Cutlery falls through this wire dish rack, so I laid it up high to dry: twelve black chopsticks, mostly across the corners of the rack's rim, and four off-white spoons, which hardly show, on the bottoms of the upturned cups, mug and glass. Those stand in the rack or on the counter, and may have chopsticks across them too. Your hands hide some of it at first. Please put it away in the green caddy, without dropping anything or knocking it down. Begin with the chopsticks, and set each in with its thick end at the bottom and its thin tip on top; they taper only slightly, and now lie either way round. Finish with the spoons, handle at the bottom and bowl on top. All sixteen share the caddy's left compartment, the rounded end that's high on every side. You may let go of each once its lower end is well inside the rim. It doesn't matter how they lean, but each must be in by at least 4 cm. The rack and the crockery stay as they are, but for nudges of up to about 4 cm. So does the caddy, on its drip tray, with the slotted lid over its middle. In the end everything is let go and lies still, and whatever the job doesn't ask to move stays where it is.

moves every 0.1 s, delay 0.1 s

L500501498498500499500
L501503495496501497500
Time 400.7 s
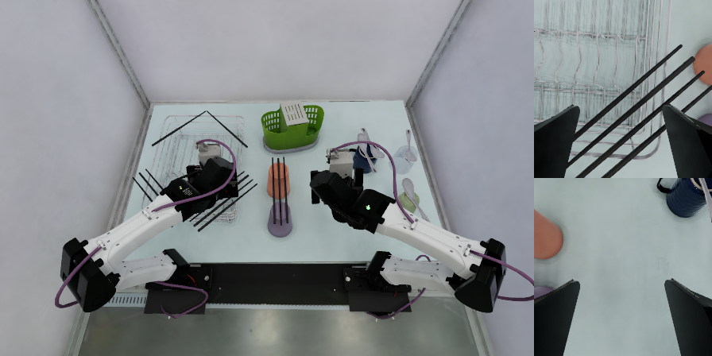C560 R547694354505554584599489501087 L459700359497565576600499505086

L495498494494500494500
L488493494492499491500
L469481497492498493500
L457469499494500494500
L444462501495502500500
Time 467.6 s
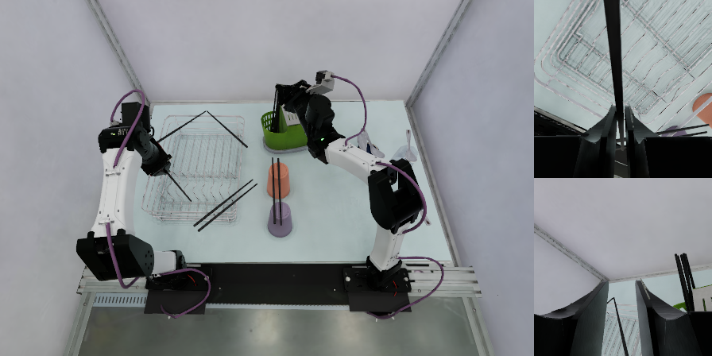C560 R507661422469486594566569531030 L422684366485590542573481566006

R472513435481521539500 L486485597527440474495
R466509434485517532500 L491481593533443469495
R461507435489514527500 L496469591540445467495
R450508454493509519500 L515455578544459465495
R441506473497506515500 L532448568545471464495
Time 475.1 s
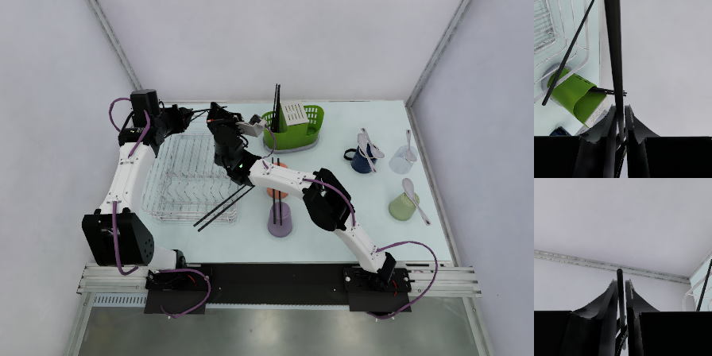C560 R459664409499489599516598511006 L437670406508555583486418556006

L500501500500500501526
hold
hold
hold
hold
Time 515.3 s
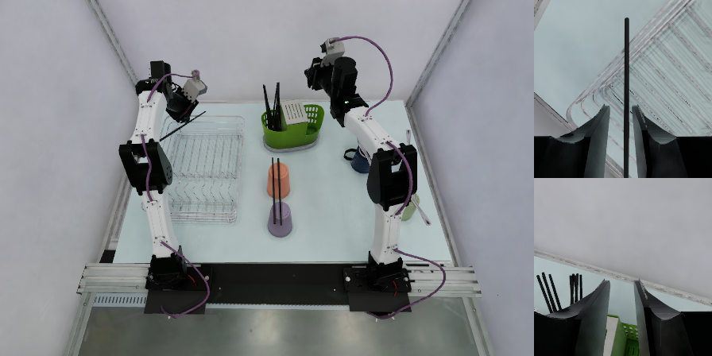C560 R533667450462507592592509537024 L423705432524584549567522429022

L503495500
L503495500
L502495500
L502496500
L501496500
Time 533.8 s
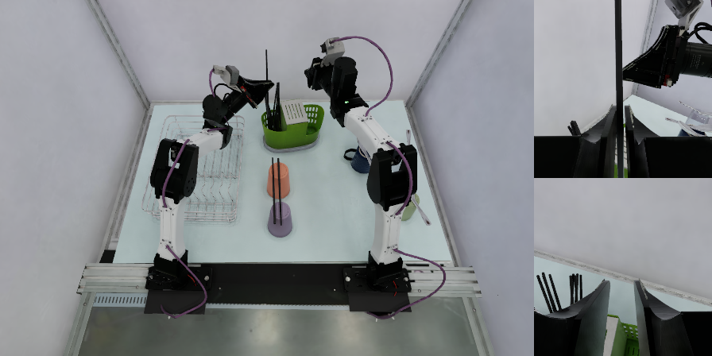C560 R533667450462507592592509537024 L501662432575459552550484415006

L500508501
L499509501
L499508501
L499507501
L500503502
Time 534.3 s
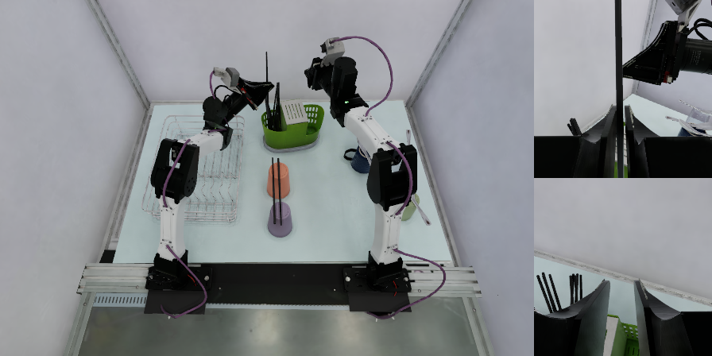C560 R533667450462507592592509537024 L501663431575459552550484415006

L499499502
L499497502
L498498501
hold
hold
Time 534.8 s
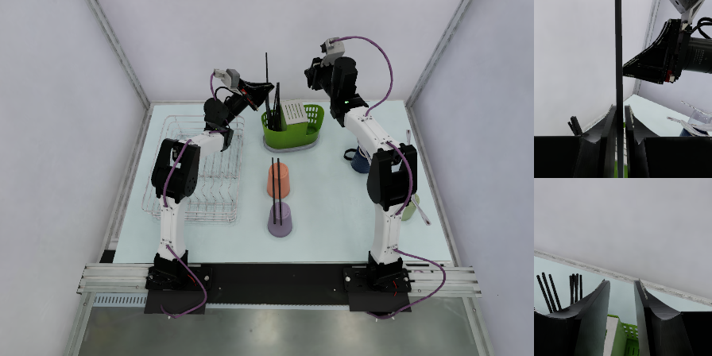C560 R533667450462507592592509537024 L501664432574459553551483416006

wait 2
L502506500499500500495
L505513500498501501495
L506524503496501501495
L507534506494501502495
L506543508492501503495
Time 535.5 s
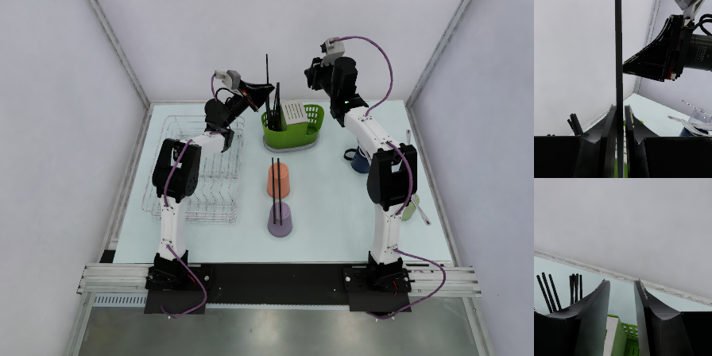C560 R533667450462507592592509537024 L501667432574460554551482416006

L506548510490500503495
L505544508491500503495
L504540507492500503495
L503530504494501502495
L503523503495501502495
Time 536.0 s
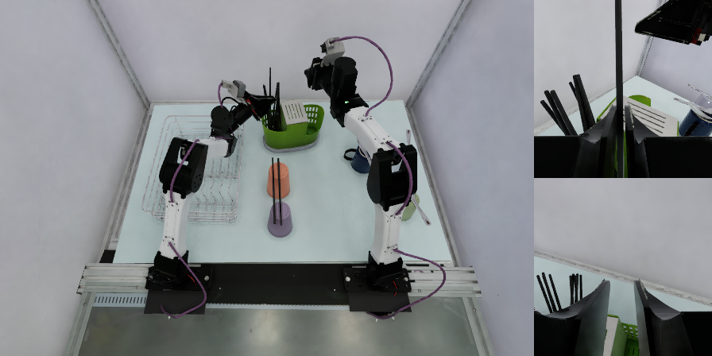C560 R533667450462507592592509537024 L503683435575468557552475418006

L502514502497501501518
L502508501498501501518
L502505500499501501516
L502504500
L502504500
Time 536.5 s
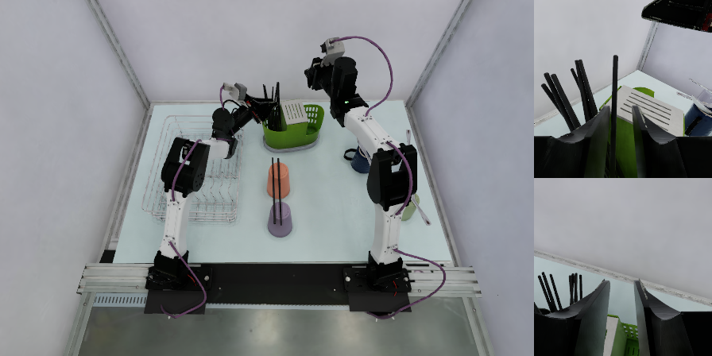C560 R533667450462507592592509537024 L503687436576470558552474419022

L502503500
L501503500
L500505499497501501500
L498506498496500502500
L491512492488500504500
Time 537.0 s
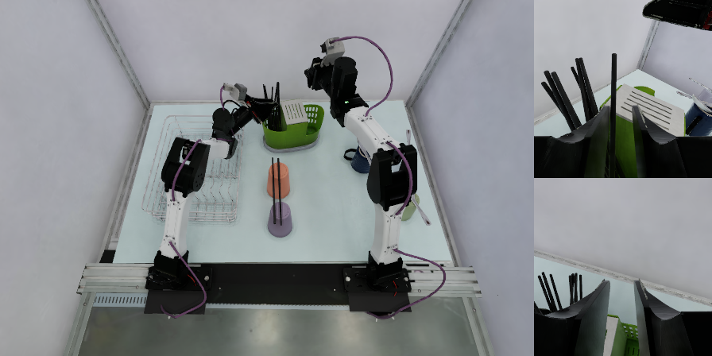C560 R533667450462507592592509537024 L503688436576470558552473419022

L483517485481499507500
L481507476473499509500
L485483470472501510500
L488481465467502511500
L491483461465502512500
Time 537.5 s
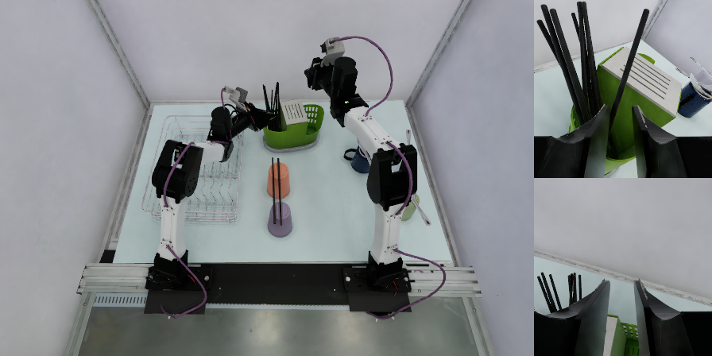C560 R533667450462507592592509537024 L501695429577495564556457429022

L494493453462501513500
L497500448459501514500
L498499443459499515491
L500494438460498515491
L497491430461496517492
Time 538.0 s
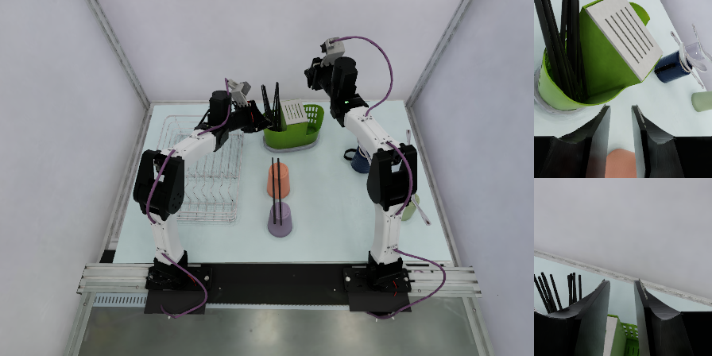C560 R533667450462507592592509537024 L499694415575535557564440452018

L493489424461494519500
L491488418462492522500
L489488413462490524500
L489492410465490527500
L488496409468490529500
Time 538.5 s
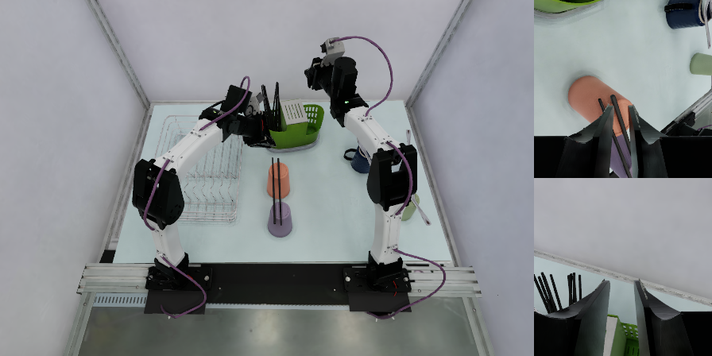C560 R533667450462507592592509537024 L502693390558573536581444481014

L489502419473492527500
L491508431478494526500
L491516454482495521500
L492524473485495518500
L492522487489495513500
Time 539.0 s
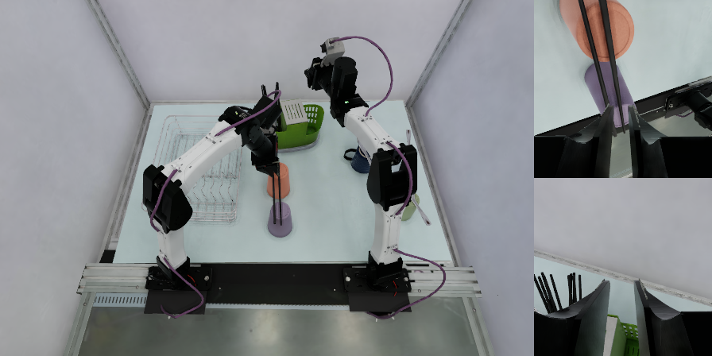C560 R533667450462507592592509537024 L504695364534593514594467494014

L493514494493495508500
L494502498497496504500
L495494500499496501500
L495493499499496501500
L496493499499496500500
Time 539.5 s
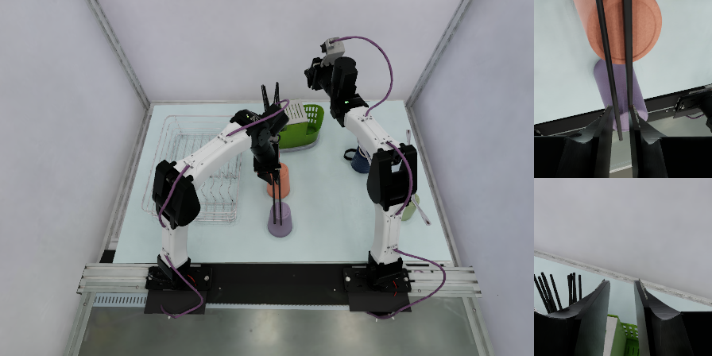C560 R533667450462507592592509537024 L503701362525597507597475498014

L496493499499497500500
L497493499499497500500
L497493499
L498494499
L498497499
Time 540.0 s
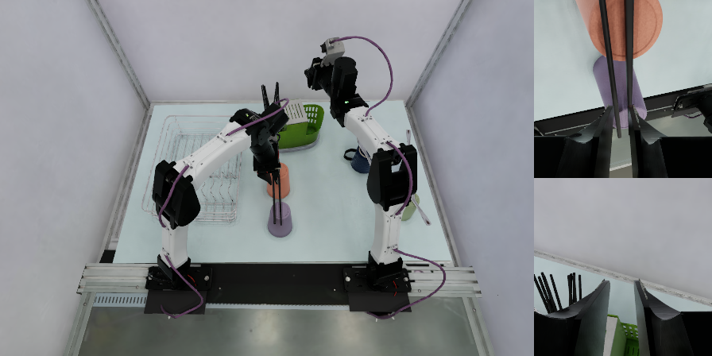C560 R533667450462507592592509537024 L503700362524597507597476500014

L499498499
L499498500
L500498501
L500498501
L500498501
hold
L500498501
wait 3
L499504501499500501500
L498510501498500502500
L498517501496500504500
L499525502494500505500
L499530501493500506500
